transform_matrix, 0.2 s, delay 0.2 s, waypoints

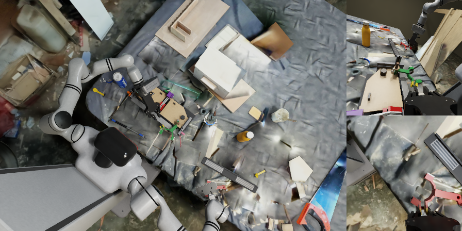R 132 -502 34, 4 -7 -100, 85 -53 7, 21. L 284 -7 141, -32 -76 -56, -94 18 29, 22. Camera 179 -200 1321, 14 11 -98, 63 -78 0
right matrix: 0.531 0.847 0.037 0.132 0.846 -0.527 -0.073 -0.502 -0.042 0.070 -0.997 0.034; gripper: 0.021
left matrix: 0.117 -0.940 -0.320 0.284 -0.618 0.183 -0.765 -0.007 0.778 0.287 -0.559 0.141; gripper: 0.022

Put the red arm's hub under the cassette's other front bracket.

right matrix: 0.534 0.845 0.031 0.145 0.844 -0.531 -0.074 -0.479 -0.046 0.065 -0.997 0.048; gripper: 0.000
left matrix: 0.361 -0.881 -0.306 0.290 -0.548 0.065 -0.834 0.009 0.755 0.468 -0.459 0.155; gripper: 0.021
